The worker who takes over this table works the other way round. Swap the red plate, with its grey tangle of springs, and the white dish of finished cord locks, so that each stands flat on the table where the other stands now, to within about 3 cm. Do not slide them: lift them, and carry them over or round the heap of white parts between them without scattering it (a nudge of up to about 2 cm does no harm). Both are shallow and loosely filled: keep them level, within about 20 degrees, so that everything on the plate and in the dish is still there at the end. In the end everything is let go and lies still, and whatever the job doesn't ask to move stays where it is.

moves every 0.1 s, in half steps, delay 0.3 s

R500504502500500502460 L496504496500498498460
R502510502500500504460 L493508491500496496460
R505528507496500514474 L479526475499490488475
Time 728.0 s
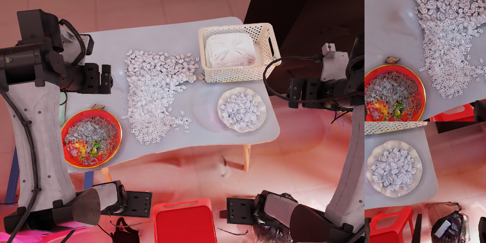C568 R580631321504590544600500493098 L441630332504589545600497495098

R507544513495500524493 L464534462502484480493
R502538516497496524500 L474522467506488481500
R498540518497494526500 L479520469509492479500
R498542520499494528500 L476526467509490475500
R498544520499494530500 L474532465507490475500
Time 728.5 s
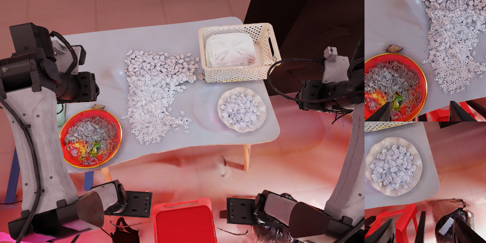C568 R582636321500591541599505490053 L436637328505591542600492505053

R498548520498494532500 L476532465509490475500
R497546522500494534500 L474532465511490475500
R498542520500494532500 L473528469511492477500
R497544522500492532500 L473530471513492477500
R497546524502492532500 L472534466511490475500
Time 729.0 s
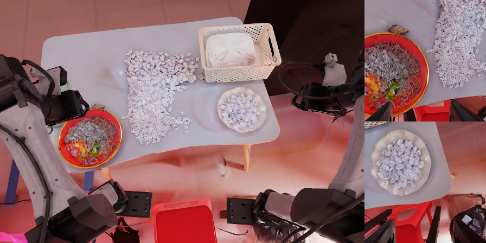C568 R584645323485592537597521488053 L427646318513590541595477520053

R497544522502494530500 L475534469509492475500
R498544520500494532500 L471536468509492475500
R499544522502496534500 L467540468509490475500
R499542522502496532500 L469538470511490477500
R499544522502496532500 L467538470511490477500
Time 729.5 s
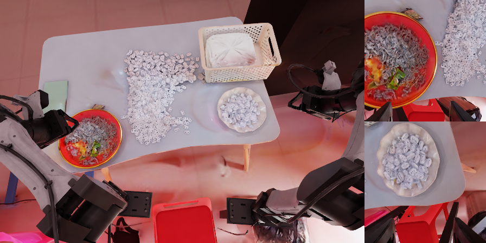C568 R585656326467589532591538487053 L419654309521587544587463533053

R499542522502496532500 L465540468511488477500
R502540520502496530500 L465538470509488479500
R502542520502498532500 L465540470509486479500
R501542522504498533500 L462540467509484477500
R503538523504498533500 L464538468509484477500
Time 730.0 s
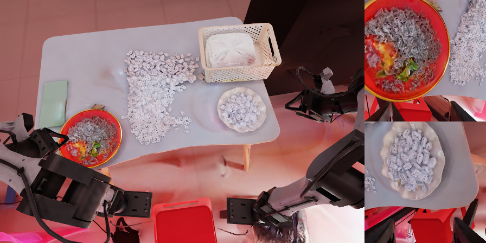C568 R587667329451583528583554485053 L410664300529583547574449544053

R505540525504498533500 L462542467509484477500
R509538527506500533500 L460542467507482479500
R509528529507500527500 L461538471506484481500
R505530527509500527500 L466540482506484485500
R501530526509500525500 L469538490505484489500
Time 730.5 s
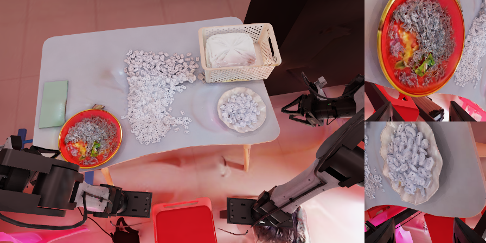C568 R588678331435572523570569481053 L402674291537578551558438553053

R499532524509502523500 L472538495505484491500
R501516522508502517500 L482522500505486493500
R497508522511502511500 L491520509505490495500
R495506522511502507500 L498518514506490497500
R491508521509502505500 L502520516507492495500
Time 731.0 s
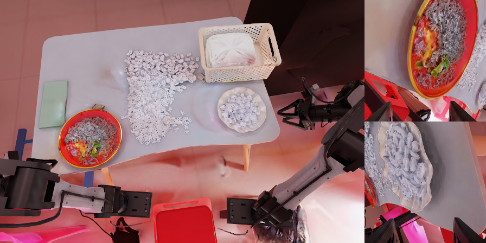C568 R587688332424562521558579479053 L398684287542573554545432558053

R490512517507502507500 L504516519507492493500
R486514513505502509500 L502516518505492495500
R481516510503502508500 L502514518504494496500
R483512510501502508500 L502508516506494497500
R481508510501502508500 L502508518506496497500
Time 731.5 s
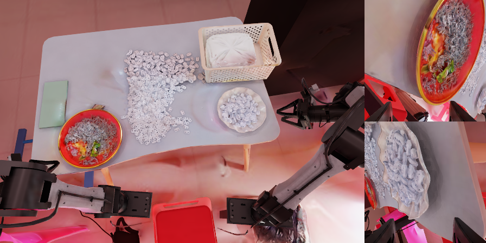C568 R588690334424560524557580481053 L398688287541572555542431559053

R481508512501502508500 L504508519506496497500
R481506510501502508500 L502506518506496497500
R485504508501502508500 L500502514506496497500
R487502509501502508500 L498500514506496499500
R489502509501502506500 L499500512506496499500
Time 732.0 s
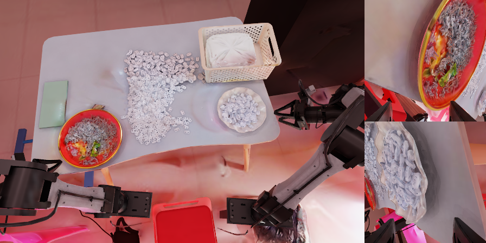C568 R586692335423559524557580482053 L399690289541572556541431560053

R489502509501502506500 L499500512506496499500
R489502509501502506500 L497500512506496499500
R489502507501502506500 L497500512506496499500
R491502507501502506500 L497500512506496499500
R489500507501502506500 L497500512506496499500
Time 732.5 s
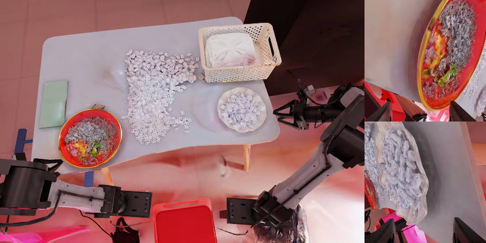C568 R586692335423559524556581482053 L399690289541572556540431560052

R491500507501502506500 L497500512506496499500
R491500507501502506500 L499498510504498498500
R491500507501502506500 L501498508
R491500507501502506500 L500500504
R491500507501502506500
R491500507501502506500
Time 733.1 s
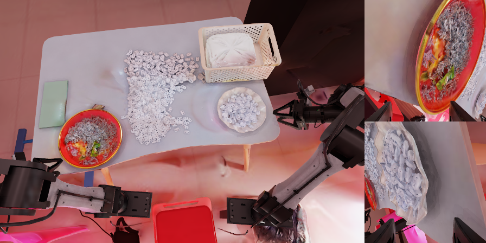C568 R585693335423559524556581481053 L398690290541571557539430559052

R493502505
R496502504
hold
hold
hold
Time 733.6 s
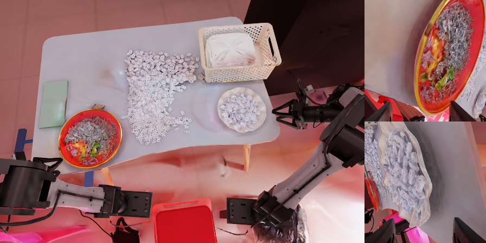C568 R585692336422557525554582481053 L399690290541571558539429559052

R496504502500500500495 L502504500502500500495
R494508501500502500495 L502508498500500500495
R483516504500502502495 L511524505500500498495
R475520505500502502495 L515534512500500500495
R477512505500502502495 L518528514500500498495
R479508506498502502495 L518520516500498496495
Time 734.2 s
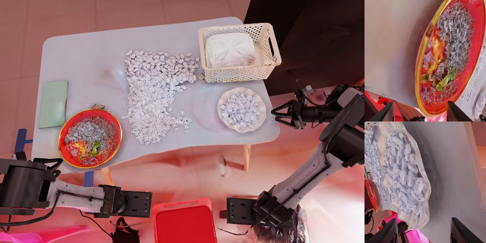C568 R584694336422557525554582482048 L399691290540571558540429559047

R483504508498504500495 L512516516500498496495
R485504508500502500495 L512514516500498496495
R485500504500502500495 L511512513500498498495
R489496505502502500495 L511510511500498498495
R493494505500502500495 L509508509500498498495
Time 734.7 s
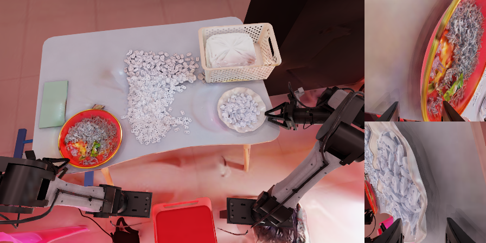C568 R579698337422557525553582480039 L401697293540571558540429558038

R493492507502502498495 L507508509500498498495
R493494507502502498495 L507508509500500498495
R493494505502500498495 L507508509498500498495
R497490506502500498495 L505504507498500498495
R502488504504500498495 L504500502
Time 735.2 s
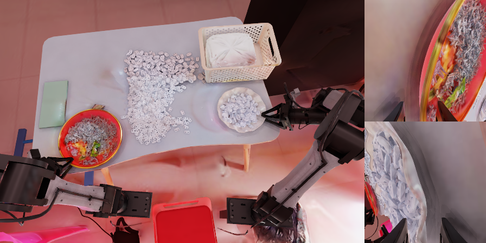C568 R577700337421557525553582479030 L403700295541570558539429558029

R504488504
R504488504
R504488504
R504490504
R504490504
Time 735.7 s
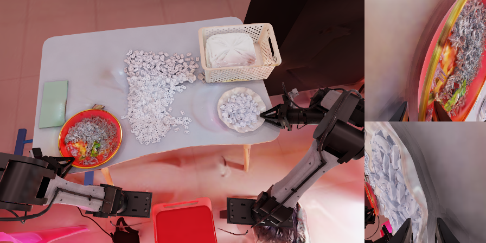C568 R576700338421556525552583478022 L404700296541570558539429559023

R504490504
R504490504
R504490504
R504490502
R504490504
R504490504
R504490502
R504490502
R504490504
R504490504
R504490504
R504490504
R504490504
R504490502
R504492502
R502494502
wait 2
R502498500502500498491 L498500500500500502491
R502498500502500498491 L498500500500500502491
R502498500500500500487 L500500500500500500487
R500500498500500500489 L500500500500500500489
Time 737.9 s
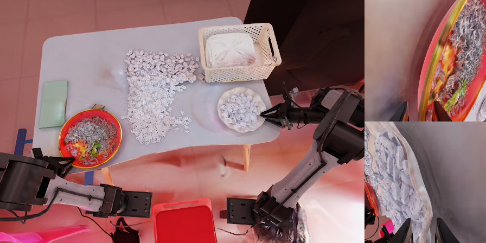C568 R576700338421556525553582479020 L404700296541570558538429559021

R502500500500500500494 L500500500500500500493
hold
hold
hold
R498496502
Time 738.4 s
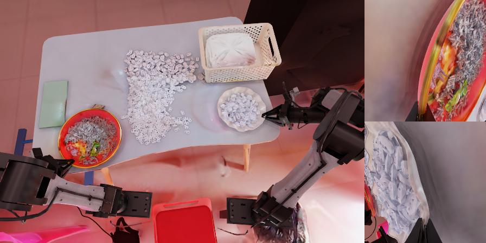C568 R576700338422558525554582480003 L404700296541570558539429559003

R500496502
R500492502 L500494500
R498486502 L500488500
R500462500 L498466500
R500438498 L498442500
R504416498506502501498 L492422503
R512406503512502497498 L479414508505498509498
R511424505514502498498 L481432508507498509498
R511448505512502499498 L485452508507498507498
R511470507510502501498 L487470507505498505498
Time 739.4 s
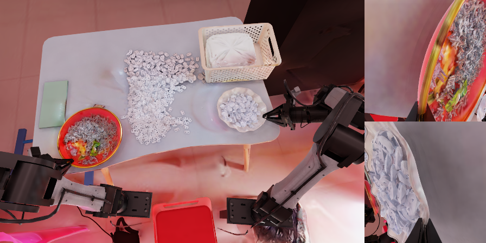C568 R575693335421558522553581476003 L406693295543571556537430560003

R509480507508502501498 L487478507505498505498
R509480511508502501498 L487480509505498505498
R509480511508502501498 L487480507505498505498
R509480511508502501498 L489480507505498505498
R509482511508502501498 L487480507505498505498
